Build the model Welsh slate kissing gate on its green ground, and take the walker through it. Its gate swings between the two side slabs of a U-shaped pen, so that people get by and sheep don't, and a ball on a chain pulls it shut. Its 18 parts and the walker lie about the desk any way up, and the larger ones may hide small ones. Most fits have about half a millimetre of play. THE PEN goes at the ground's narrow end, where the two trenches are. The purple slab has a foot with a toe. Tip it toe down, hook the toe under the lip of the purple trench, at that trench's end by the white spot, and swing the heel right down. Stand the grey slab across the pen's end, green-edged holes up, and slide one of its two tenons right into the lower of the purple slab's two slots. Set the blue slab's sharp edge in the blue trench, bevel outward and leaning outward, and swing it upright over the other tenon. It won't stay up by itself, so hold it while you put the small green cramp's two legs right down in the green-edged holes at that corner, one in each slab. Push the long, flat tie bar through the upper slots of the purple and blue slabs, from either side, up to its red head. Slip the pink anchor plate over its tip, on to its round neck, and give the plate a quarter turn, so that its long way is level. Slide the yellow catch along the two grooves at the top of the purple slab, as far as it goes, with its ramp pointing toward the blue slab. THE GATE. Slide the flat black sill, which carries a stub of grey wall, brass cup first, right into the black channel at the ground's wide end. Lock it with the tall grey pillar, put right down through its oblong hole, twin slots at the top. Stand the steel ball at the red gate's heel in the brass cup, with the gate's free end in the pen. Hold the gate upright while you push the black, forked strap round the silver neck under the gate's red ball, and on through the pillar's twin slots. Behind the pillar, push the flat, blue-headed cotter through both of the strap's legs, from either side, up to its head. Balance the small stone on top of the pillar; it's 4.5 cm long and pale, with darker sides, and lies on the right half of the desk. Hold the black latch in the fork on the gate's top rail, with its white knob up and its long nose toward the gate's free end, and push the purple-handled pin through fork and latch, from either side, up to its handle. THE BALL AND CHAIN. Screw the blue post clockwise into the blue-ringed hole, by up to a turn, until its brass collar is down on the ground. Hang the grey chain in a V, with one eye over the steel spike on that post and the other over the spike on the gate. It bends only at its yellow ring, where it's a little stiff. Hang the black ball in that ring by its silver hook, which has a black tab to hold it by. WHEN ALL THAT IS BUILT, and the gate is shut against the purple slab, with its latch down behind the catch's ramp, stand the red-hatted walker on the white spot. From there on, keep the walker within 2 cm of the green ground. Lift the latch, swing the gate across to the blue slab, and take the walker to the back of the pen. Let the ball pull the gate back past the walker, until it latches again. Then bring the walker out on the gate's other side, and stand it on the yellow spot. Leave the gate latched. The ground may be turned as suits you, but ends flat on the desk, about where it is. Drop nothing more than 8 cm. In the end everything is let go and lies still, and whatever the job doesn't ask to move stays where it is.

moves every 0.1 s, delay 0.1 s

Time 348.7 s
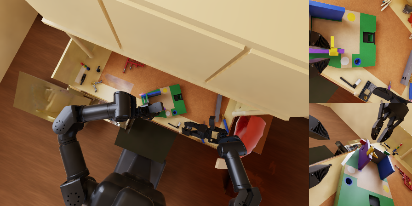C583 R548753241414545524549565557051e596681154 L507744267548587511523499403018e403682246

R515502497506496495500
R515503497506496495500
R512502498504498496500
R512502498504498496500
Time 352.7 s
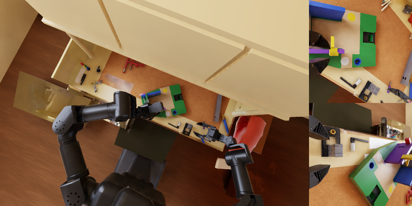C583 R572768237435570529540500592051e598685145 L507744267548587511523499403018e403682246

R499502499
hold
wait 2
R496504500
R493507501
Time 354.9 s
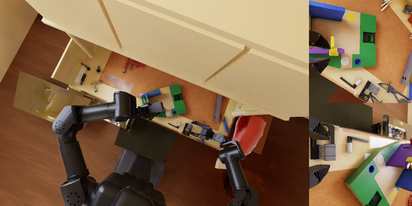C583 R565775239436571529539498592051e597688149 L507744267548587511523499403018e403682246

R498503500
R498503500
R498503500
R498503500
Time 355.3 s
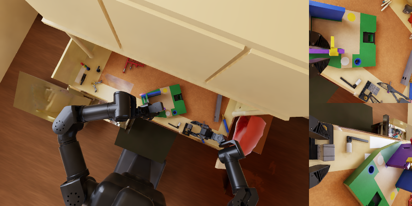C583 R564776240436571529539498592051e597688149 L507744267548587511523499403018e403682246

R498503500
R498503500
R499503500
R499503500
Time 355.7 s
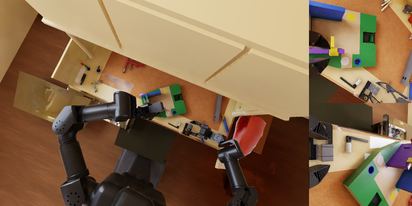C583 R563777240436571529539498592051e597688150 L507744267548587511523499403018e403682246

R500502500500500500460
R500501500501500500460
R500501500501500500460
R500502499500500500469
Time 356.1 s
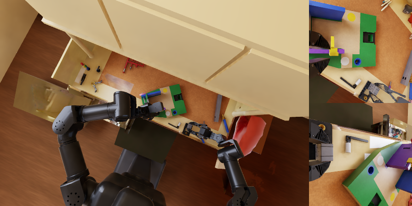C583 R563777240436571529539497592032e597688150 L507744267548587511523499403018e403682246

R501502499500500500469
R501501499500500500469
R501502499
hold
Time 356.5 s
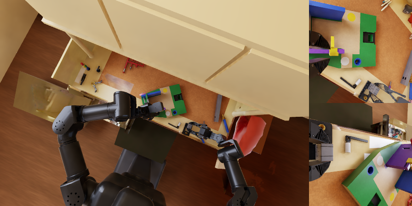C583 R563777240435570530539497592032e597688150 L507744267548587511523499403018e403682246

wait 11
R501495499
R501489499
R500489500
R498486503
R499484502
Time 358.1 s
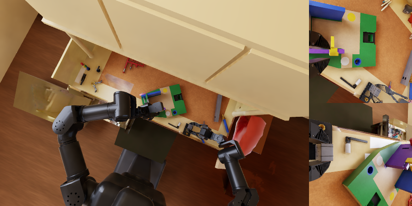C583 R563775239436571529539498592032e597687149 L507744267548587511523499403018e403682246

R499481502
R499484503
R498483503
R498482502
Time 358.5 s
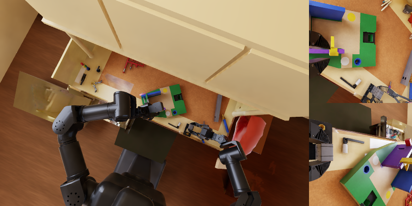C583 R563770239436571529539498592032e598685147 L507744267548587511523499403018e403682246

R498486503
R499492503
R499495502
R499495502
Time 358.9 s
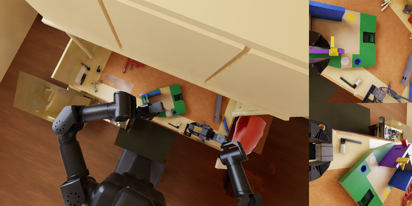C583 R563767239436571529539498592032e598684146 L507744267548587511523499403018e403682246

R499495502
R499496502
R499497501
R499498501
hold
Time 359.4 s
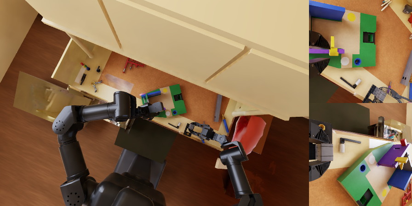C583 R563767240436571529539497592032e598683146 L507744267548587511523499403018e403682246

hold
hold
R500496505500504500490
R501492509500508500490
R501492507500506500490
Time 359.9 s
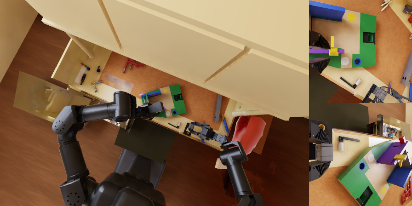C583 R563765241437571532543497590032e598683146 L507744267548587511523499403018e403682246

R501495509500506500490
R503496513500508500490
R502496514500507500490
R501496514500507500490
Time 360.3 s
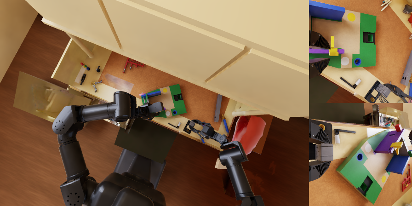C583 R564763246440570538552498585032e598681145 L507744267548587511523499403018e403682246

R501496513499507500490
R502497513499506500490
R502498515500505500490
R503499515500505499490
